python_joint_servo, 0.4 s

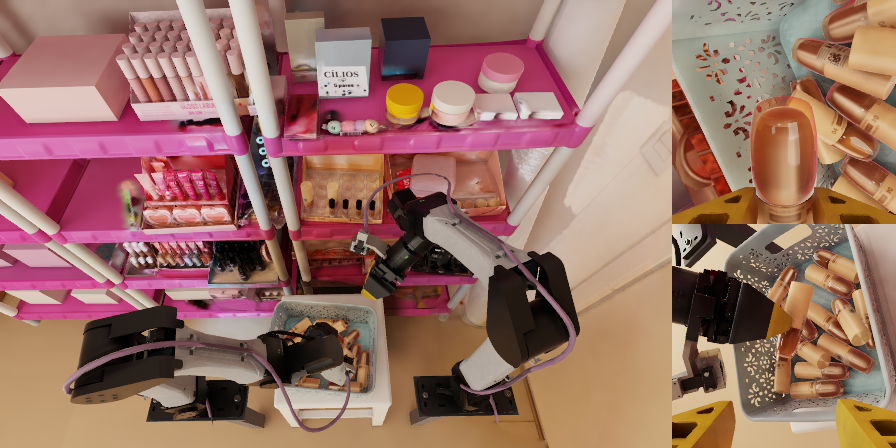R joints 21 93 67 -69 -44 -45, 202 -87 26, -32 62 -71, 79 -24 -56, 45. L joints -79 89 28 1 -26 55, 128 8 -101, 52 -37 -77, -61 47 -63, 23. Camera -101 -27 742, 55 1 -84, -1 -100 -2
right.servo_j([0.373, 1.627, 1.171, -1.212, -0.775, -0.777])
right.gripper.move(0.045)
left.servo_j([-1.384, 1.551, 0.497, 0.016, -0.458, 0.957])
left.gripper.move(0.023)

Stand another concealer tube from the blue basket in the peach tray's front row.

right.servo_j([0.415, 1.634, 1.151, -1.300, -0.860, -0.793])
right.gripper.move(0.046)
left.servo_j([-1.490, 1.498, 0.417, 0.373, -0.680, 1.455])
left.gripper.move(0.012)
